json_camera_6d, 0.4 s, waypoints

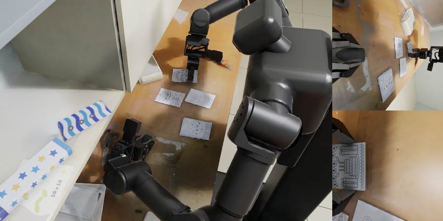R 114 -165 1437, -11 67 73, -9 73 -68, 93. L -81 120 1122, 39 -19 90, 89 34 -31, 33. Camera 962, 0 -67 -74
{"right": {"position": [0.114, -0.165, 1.437], "rotation": [0.989, 0.144, 0.018, -0.094, 0.729, -0.679], "gripper": 0.093}, "left": {"position": [-0.081, 0.120, 1.122], "rotation": [0.252, -0.921, -0.297, 0.887, 0.342, -0.310], "gripper": 0.033}}

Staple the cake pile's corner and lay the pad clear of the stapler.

{"right": {"position": [0.118, -0.168, 1.447], "rotation": [0.989, 0.149, 0.012, -0.102, 0.728, -0.678], "gripper": 0.080}, "left": {"position": [-0.081, 0.120, 1.122], "rotation": [0.254, -0.921, -0.295, 0.887, 0.343, -0.310], "gripper": 0.010}}
